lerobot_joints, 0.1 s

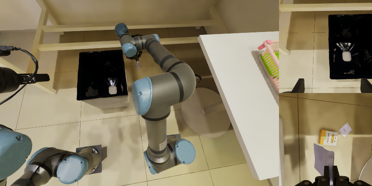R joints 100 -52 75 -109 -110 9, 686 -116 -264, 1 -36 -93, 3 -93 36, 8. L joints 72 -126 111 -101 -80 -16, 373 345 80, 49 0 -87, 0 -100 -1, 88. Camera 112 -12 512, 34 -10 -93, -13 -99 6
{"right_j1.pos": 100.0, "right_j2.pos": -51.7, "right_j3.pos": 75.4, "right_j4.pos": -109.1, "right_j5.pos": -109.8, "right_j6.pos": 9.4, "right_grip.pos": 9, "left_j1.pos": 72.0, "left_j2.pos": -126.3, "left_j3.pos": 110.7, "left_j4.pos": -101.0, "left_j5.pos": -80.5, "left_j6.pos": -16.0, "left_grip.pos": 100}

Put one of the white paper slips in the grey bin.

{"right_j1.pos": 105.3, "right_j2.pos": -55.4, "right_j3.pos": 72.0, "right_j4.pos": -100.0, "right_j5.pos": -112.0, "right_j6.pos": 15.3, "right_grip.pos": 0, "left_j1.pos": 72.0, "left_j2.pos": -126.3, "left_j3.pos": 110.7, "left_j4.pos": -101.0, "left_j5.pos": -80.5, "left_j6.pos": -16.0, "left_grip.pos": 100}
